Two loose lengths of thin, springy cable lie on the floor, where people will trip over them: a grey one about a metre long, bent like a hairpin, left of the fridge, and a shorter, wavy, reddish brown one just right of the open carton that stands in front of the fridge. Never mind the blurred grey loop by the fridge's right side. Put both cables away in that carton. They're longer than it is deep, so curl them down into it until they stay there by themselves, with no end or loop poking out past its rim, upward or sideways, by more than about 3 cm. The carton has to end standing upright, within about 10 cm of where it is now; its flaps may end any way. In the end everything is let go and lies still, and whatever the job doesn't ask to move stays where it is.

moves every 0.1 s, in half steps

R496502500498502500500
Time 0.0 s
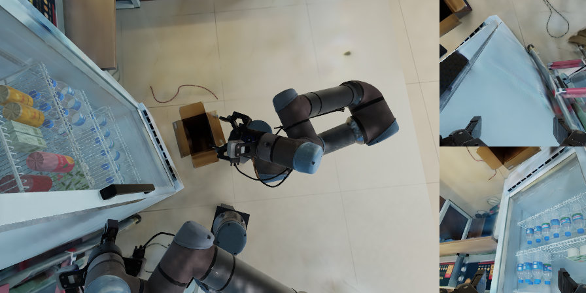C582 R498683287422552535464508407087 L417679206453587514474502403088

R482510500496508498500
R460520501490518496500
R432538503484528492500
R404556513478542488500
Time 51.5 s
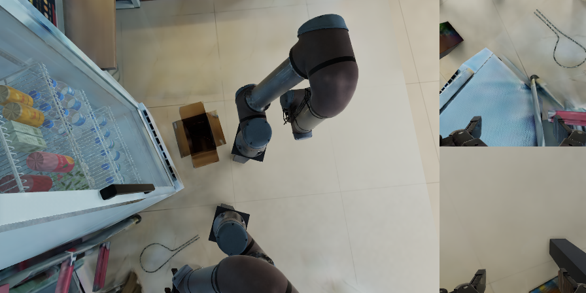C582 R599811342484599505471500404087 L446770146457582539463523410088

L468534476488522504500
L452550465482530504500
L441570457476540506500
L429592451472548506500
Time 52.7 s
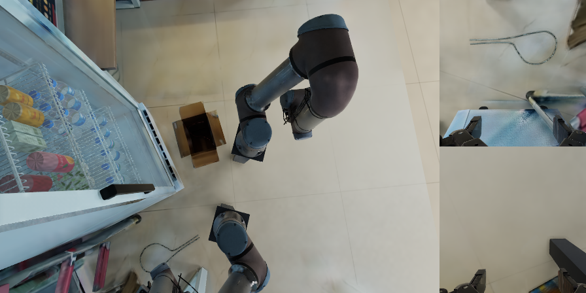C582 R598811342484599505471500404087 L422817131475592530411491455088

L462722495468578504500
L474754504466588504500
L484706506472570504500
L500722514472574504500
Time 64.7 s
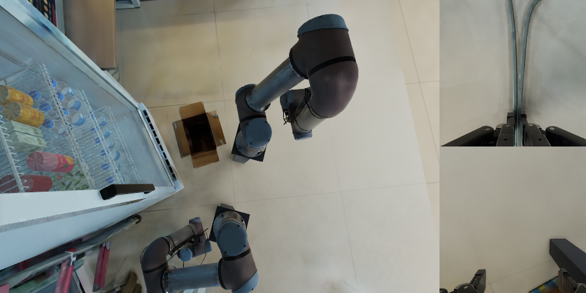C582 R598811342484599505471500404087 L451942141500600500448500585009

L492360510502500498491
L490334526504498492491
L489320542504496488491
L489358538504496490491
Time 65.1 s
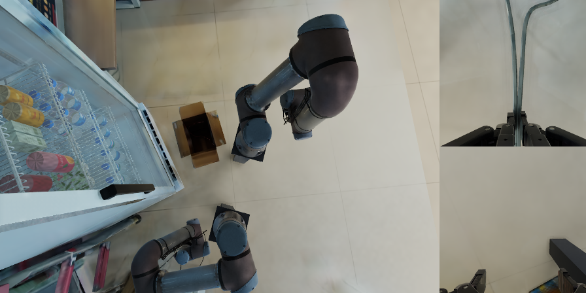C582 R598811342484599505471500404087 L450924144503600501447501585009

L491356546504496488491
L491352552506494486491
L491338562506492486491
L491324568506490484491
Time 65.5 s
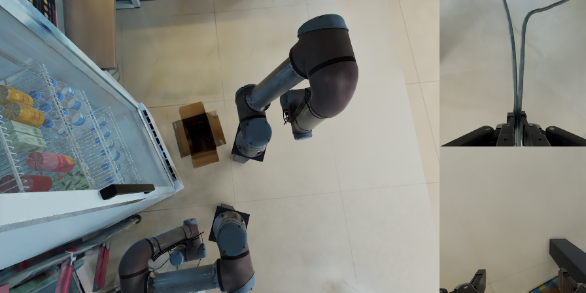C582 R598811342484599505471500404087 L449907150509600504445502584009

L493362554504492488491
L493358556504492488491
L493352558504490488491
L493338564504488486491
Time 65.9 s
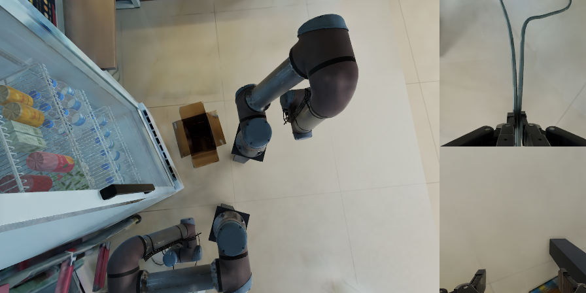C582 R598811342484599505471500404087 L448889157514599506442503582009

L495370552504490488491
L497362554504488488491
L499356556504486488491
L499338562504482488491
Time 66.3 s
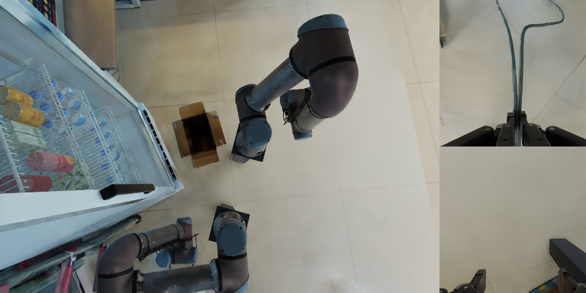C582 R598811342484599505471500404087 L447872163519598508439505579009

L501324568504480486491
L501362554504484490491
L503358554504484490491
L505352554504482490491
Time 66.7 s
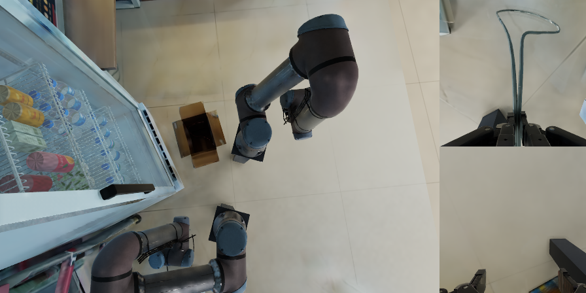C582 R598811342484599505471500404087 L447854170523597512433507574009

L507336558504480488491
L511324564504476488491
L511362550504482492491
L513360552504480492491
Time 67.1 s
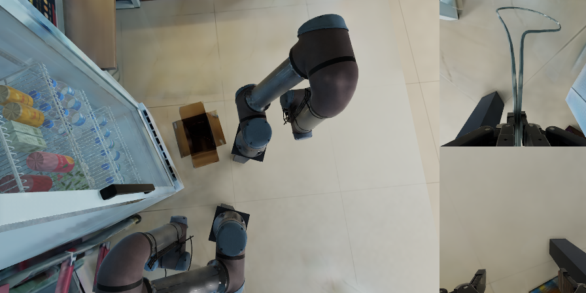C582 R598811342484599505471500404087 L448835177526595515427509568009

L517356556504478492491
L519340562504476492491
L523328572504474492491
L519366556502480494491
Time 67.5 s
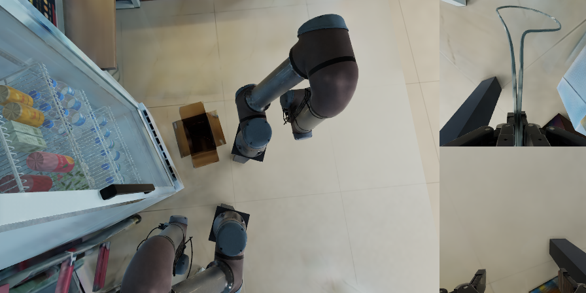C582 R598811342484599505471500404087 L450817184528594520422510561009

L521364560502478496491
L525362566502476498491
L529350578502474498491
L535340590502472500491
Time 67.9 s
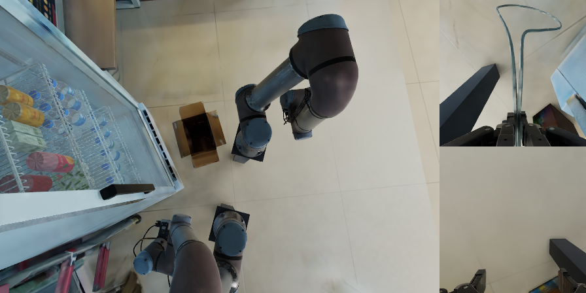C582 R598811342484599505471500404087 L453800192527594523416511553009

L529376572500478500491
L533376576500478500491
L539376583500476500491
L547366595500474502491
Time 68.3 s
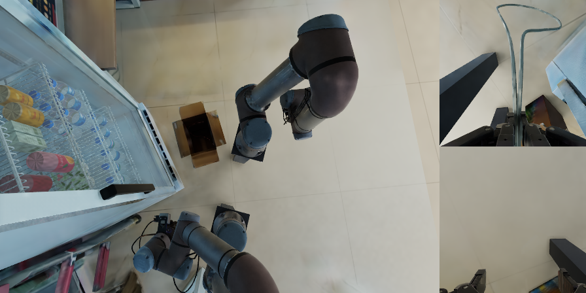C582 R598811342484599505471500404087 L456784202524594525411511545009

L559358603500470502491
L549390581500476502491
L557390583502474502491
L563392585502470502491
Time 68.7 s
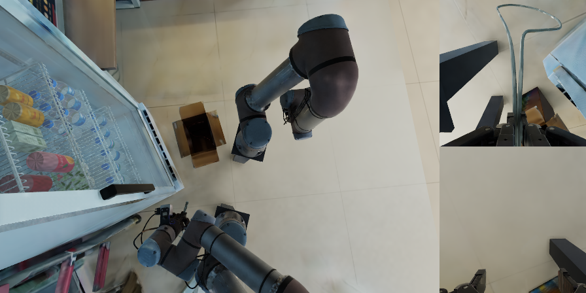C582 R598811342484599505471500404087 L462769213520594528407510535009

L571386593504466502491
L573388597504462500491
L571394597504458500491
L561406597504454498491
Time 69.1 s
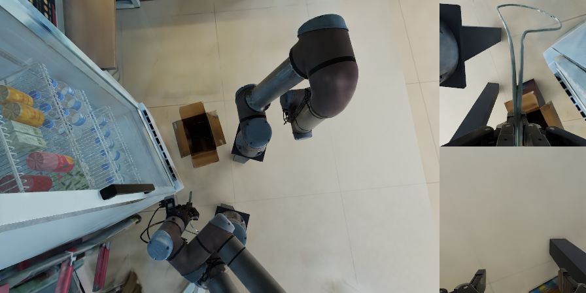C582 R598811342484599505471500404087 L470756224515594531402509520009

L551418599504450498491
L537436587504456498491
L523450574504462498491
L515462562502468498491
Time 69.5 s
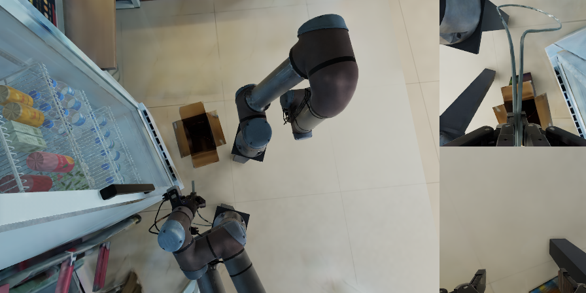C582 R598811342484599505471500404087 L475748235510593534401510502009

L507472554502474498491
L503476548502478500491
L501480542502480500491
L502484534502484500491
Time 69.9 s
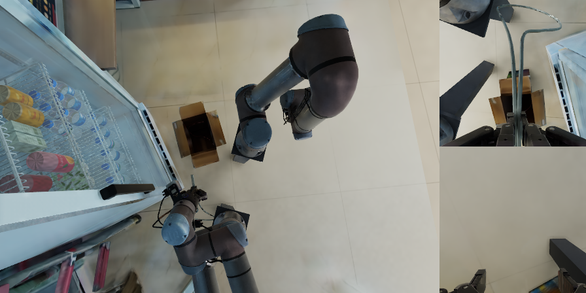C582 R598811342484599505471500404087 L476745241507593536401510492009

L502486530502486500491
L500488528500486500491
L500488528500488500491
L498488526500488500491
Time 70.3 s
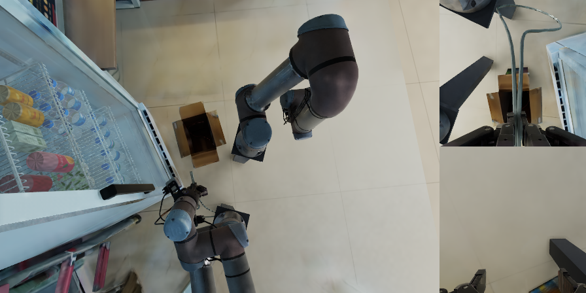C582 R598811342484599505471500404087 L476744244505593536402510486009

L498490524500490500491
L498490522502490500491
L498492520502490500491
L500492518502492500491
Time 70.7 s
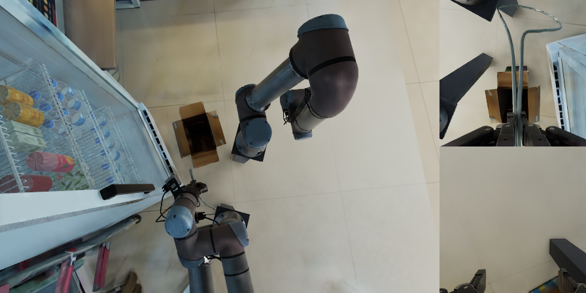C582 R598811342484599505471500404087 L476743246503593536402511482009

L500492518500492500491
L500492516500494500491
L500494514
L498494512500494500491
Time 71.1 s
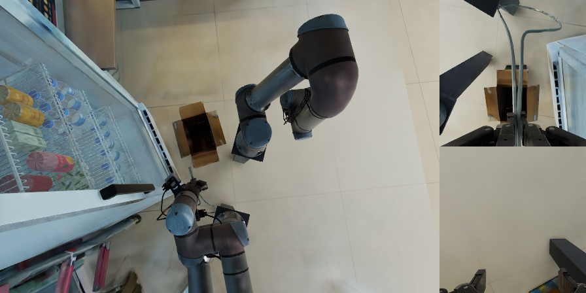C582 R598811342484599505471500404087 L476742248502593536403511479009

L498494512
L498494510
L500494510502496500491
L500496510
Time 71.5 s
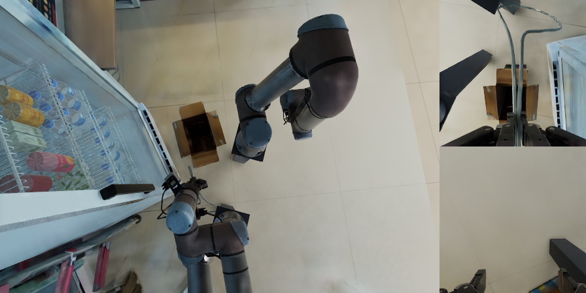C582 R598811342484599505471500404087 L476742249502593536403511477009

L500496510502496502491
L500496510
L500496510500496500491
L500496510
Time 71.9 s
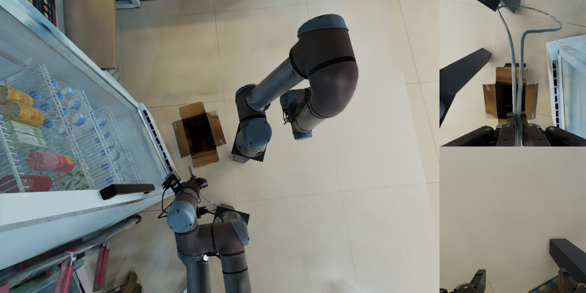C582 R598811342484599505471500404087 L476742250501593537403510476009

L500494510500496500491
L500494510
L500496508
L500496506
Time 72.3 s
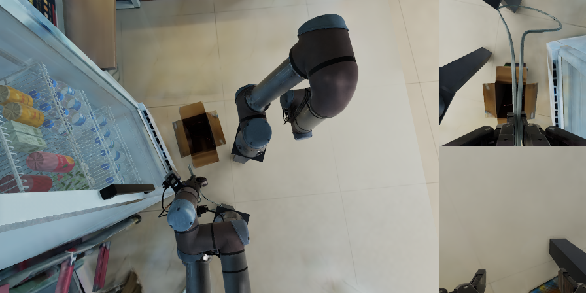C582 R598811342484599505471500404087 L476741251500593537404510475009

L500496504
L500498504
L500498502
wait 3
L496496504500496500491
L490486512498488500491
L480474526496478500491
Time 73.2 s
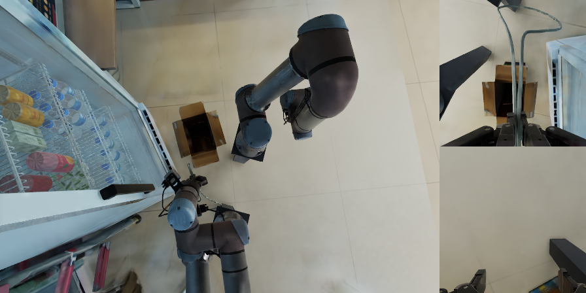C582 R598811342484599505471500404087 L475740252499593537404510473009

L467458546492466498491
L453446567488452498491
L441436591486440500491
L426430615484428500491
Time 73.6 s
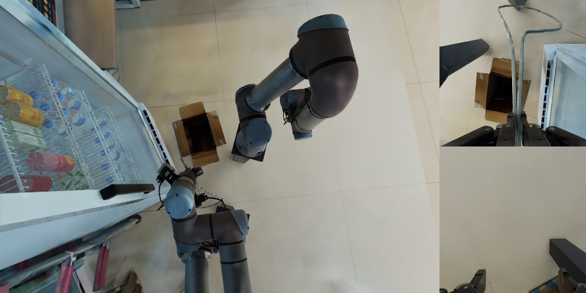C582 R598811342484599505471500404087 L470734260494594532411509456009

L416430639484418504491
L410436661486412506491
L405448679488406508491
L403462693492404512491
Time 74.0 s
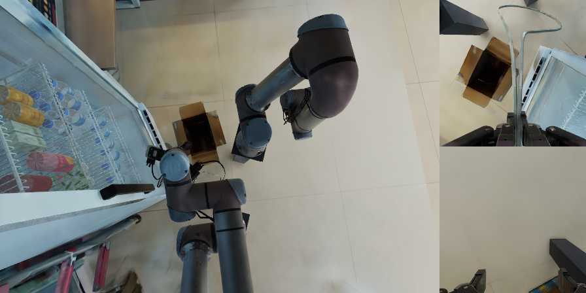C582 R598811342484599505471500404087 L460726278482596522432504427009

L403480701494404514491
L405498703498408516491
L409514699500412518491
L415528689502420520491
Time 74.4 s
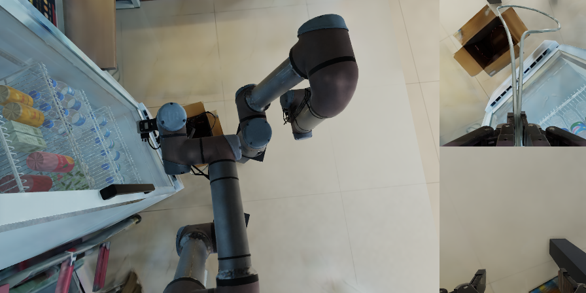C582 R598811342484599505471500404087 L448724302470595511465500406009

L424538671504428520491
L434544649504438518491
L448542619504450516491
L463536587502464512491
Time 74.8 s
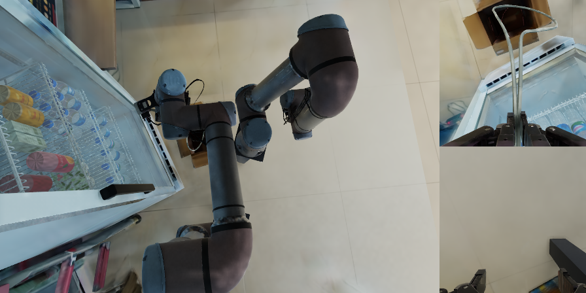C582 R598811342484599505471500404087 L440729321461592503491500400009

L477524556502476508491
L486516530500486504491
L492508514500494502491
L496506506
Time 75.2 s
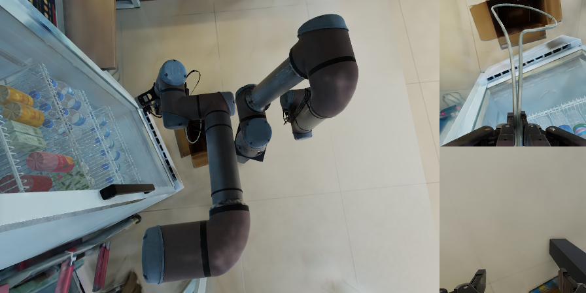C582 R598811342484599505471500404087 L438731326458591501499500400009

L498504502
hold
hold
hold
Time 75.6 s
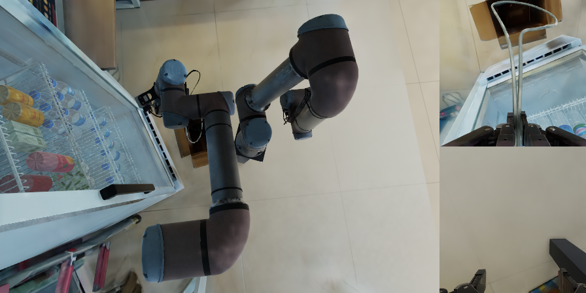C582 R598811342484599505471500404087 L438731326458591500499500400009

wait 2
L500510502
L500542512
L498590522
L498648530500500498491
L498700532
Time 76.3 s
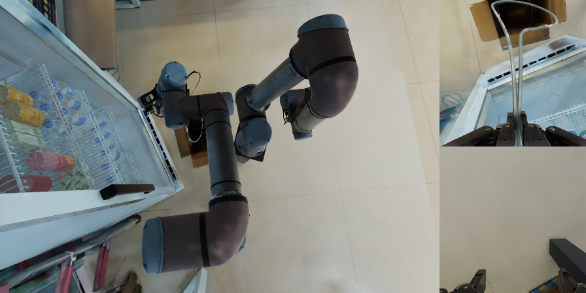C582 R598811342484599505471500404087 L437740329458591501499500400009

L498740528500500496491
L500766514502500494491
L500710504
L502712490
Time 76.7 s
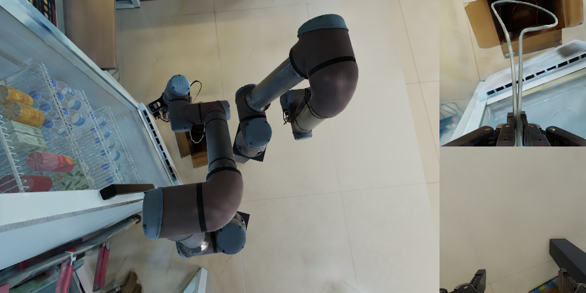C582 R598811342484599505471500404087 L437768332460592501499501400009

L504704476
L504700468500500496491
L505682462
L505642464
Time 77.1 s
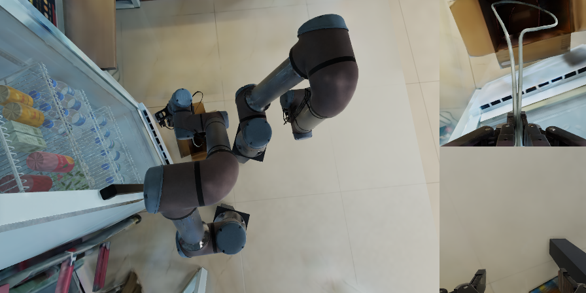C582 R598811342484599505471500404087 L437792329461592502499501400009

L504594474
L504556482
L502530490
L502514494
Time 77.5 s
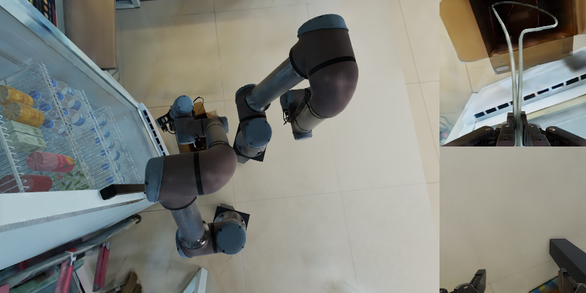C582 R598811342484599505471500404087 L438800326461592502499501400009

L502508496
L502504496
hold
hold
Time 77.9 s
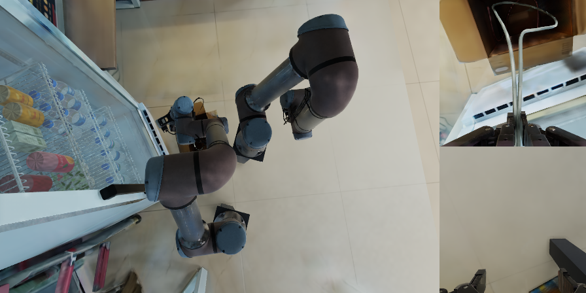C582 R598811342484599505471500404087 L438801326462592501499501400009

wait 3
L504510500500504498491
L508520498500508496491
L512532496498512496491
L516540494498514494491
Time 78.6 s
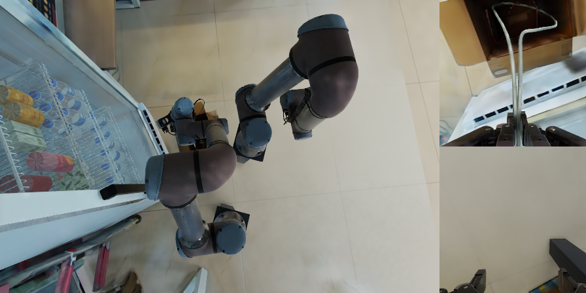C582 R598811342484599505471500404087 L439803326463593502497501400009

L518542494498516494491
L518544494498516494491
L520546494498516494491
L516536494498514494491
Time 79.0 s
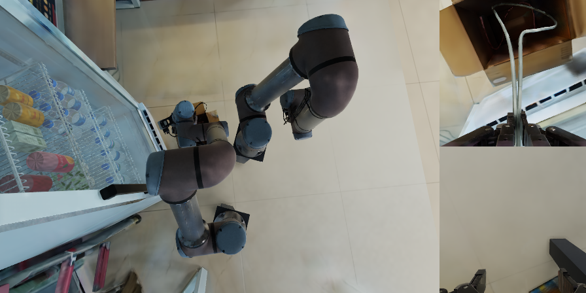C582 R598811342484599505471500404087 L441808325465594504490500400009

L516538494498514494491
L516538494498514494491
L516540494498516494491
L516544492498516494491
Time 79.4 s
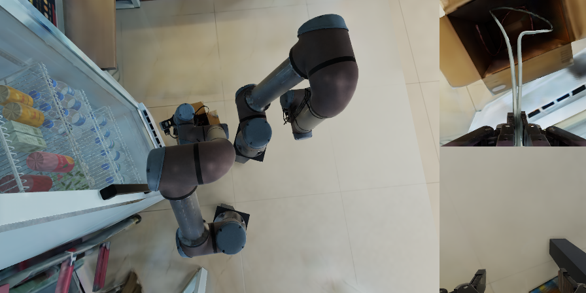C582 R598811342484599505471500404087 L443813324468595505484500401009

L518544492498516494491
L518546492498516494491
L518546492498516494491
L514536494498514494491
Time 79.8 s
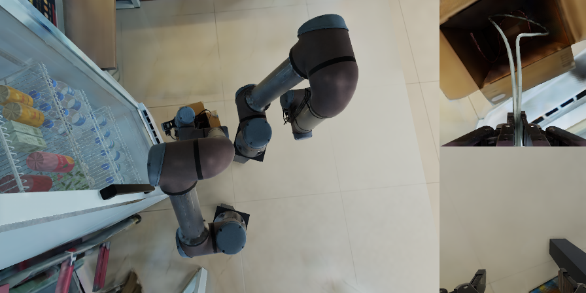C582 R598811342484599505471500404087 L445818323471595506477499403009

L514536494498514494491
L516538494498514494491
L516540494498514494491
L518544492498516494491
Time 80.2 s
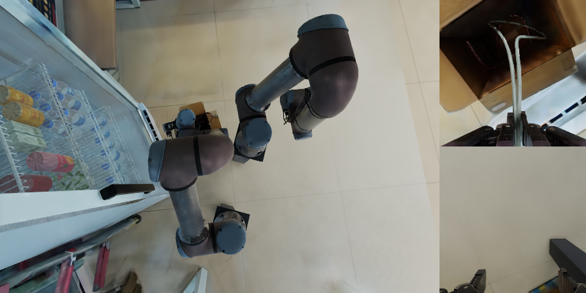C582 R598811342484599505471500404087 L447823323474596507472499404009

L518546492498516494491
L518546492498516494491
L518546492498516494491
L514536494498514496491
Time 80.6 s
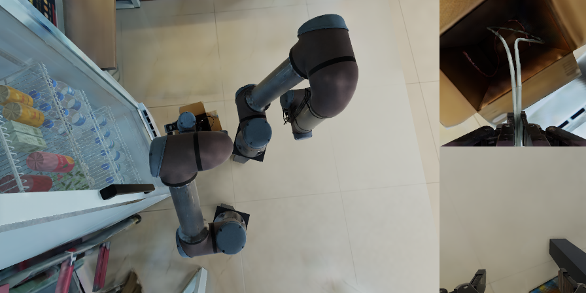C582 R598811342484599505471500404087 L449828322477597508465499406009

L516536498498516494491
L520536500500518492491
L522538504500522492491
L524540506500524490491
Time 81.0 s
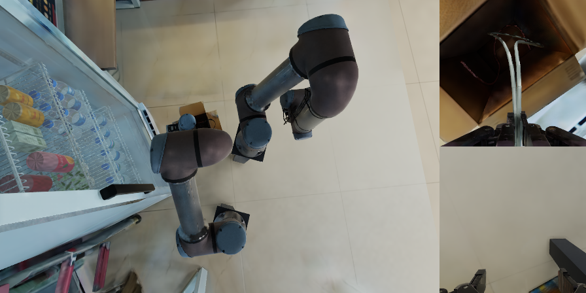C582 R598811342484599505471500404087 L452832321480598509458500409009

L522538506500522490491
L524536510500524490491
L524536512502526490491
L526536516502528488491
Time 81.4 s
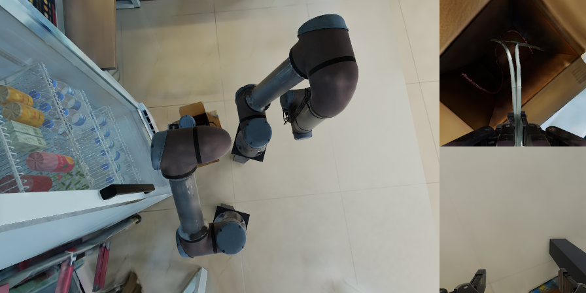C582 R598811342484599505471500404087 L455837322485598511449502414009

L526534516502528488491
L528534518502530488491
L528534518502530488491
L528534520502530490491
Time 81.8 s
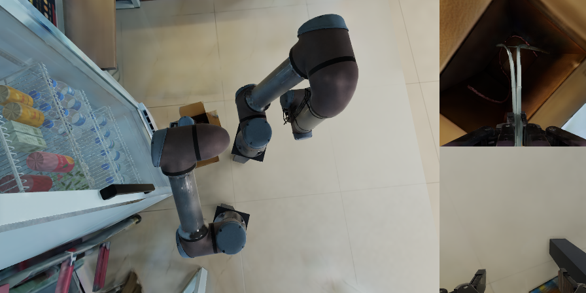C582 R598811342484599505471500404087 L458841324492599513439505421009

L528534518502530490491
L528534518502530490491
L528534518502530492491
L528536520502532492491
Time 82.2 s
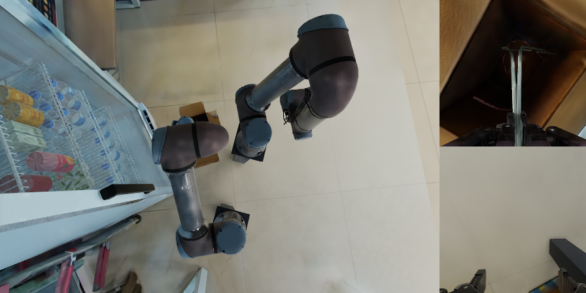C582 R598811342484599505471500404087 L462845326498599514430509429009

L530536520502532494491
L524528516502524494491
L522530514502524496491
L522530512502524496491
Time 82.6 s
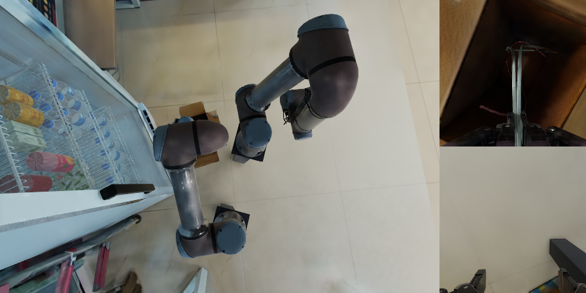C582 R598811342484599505471500404087 L465849328502599515422511438009

L522534510502526496491
L524536510502526496491
L522532508502522498491
L516532504502518500491
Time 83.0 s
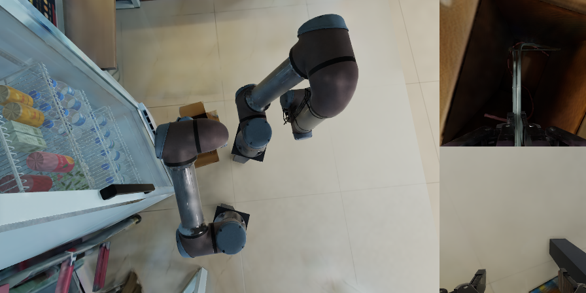C582 R598811342484599505471500404087 L468853329505599516417513446009

L512530500504516500491
L508528496504512502491
L506528494504510502491
L506526492504508502491
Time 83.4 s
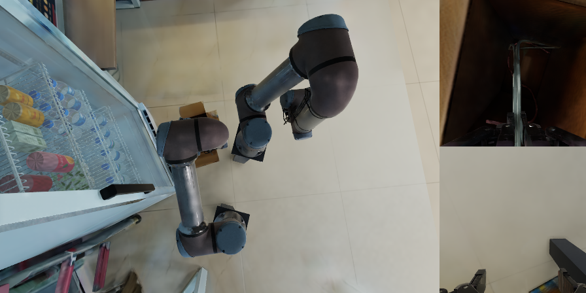C582 R598811342484599505471500404087 L469856329505598517414513451009

L504524492502508502491
L504522492502508502491
L502520492502506502491
L502518492502506502491
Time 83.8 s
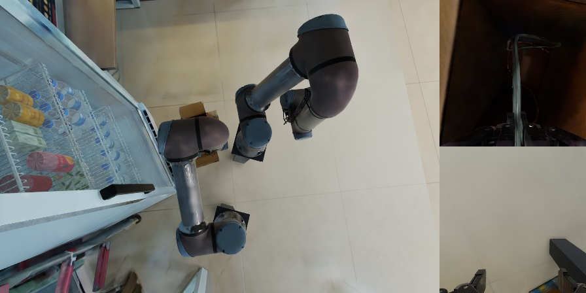C582 R598811342484599505471500404087 L469859328505598518412513454009

L502516494
L502514494
L502514494502504502491
L502512496
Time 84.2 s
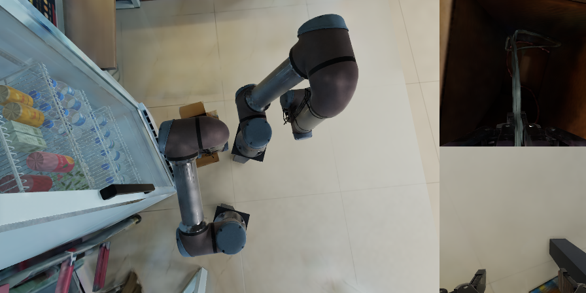C582 R598811342484599505471500404087 L470861327505598518411513455009

L500512496
L500510496
L500510496500504502491
L500510496
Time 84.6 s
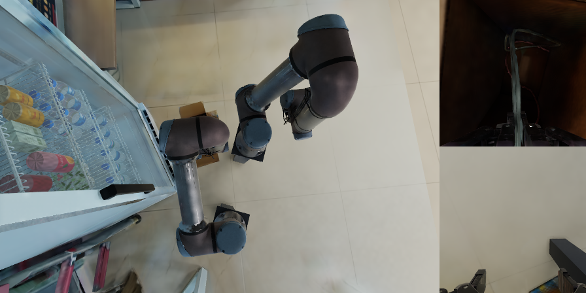C582 R598811342484599505471500404087 L470862327505598519411512457009

L500508496
L500508498
L500508498
L502508498502502500491
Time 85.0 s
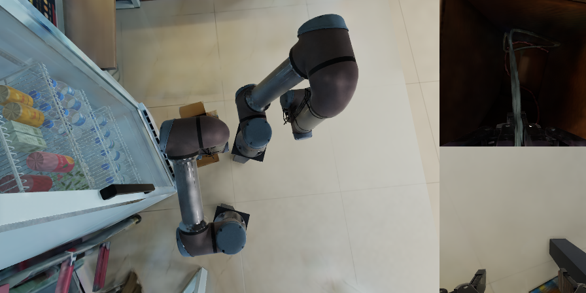C582 R598811342484599505471500404087 L470863326504598518410512458009

L502508498
L502508498502504500491
L502508498
L500506498
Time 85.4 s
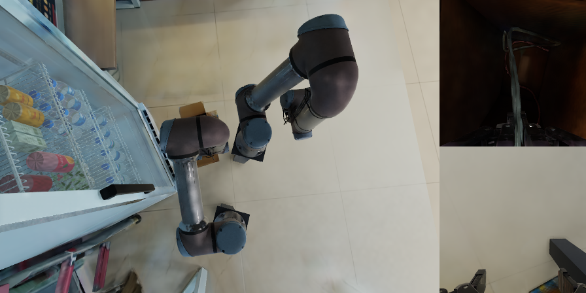C582 R598811342484599505471500404087 L470864326505598519410512459009

L500506498
hold
hold
hold
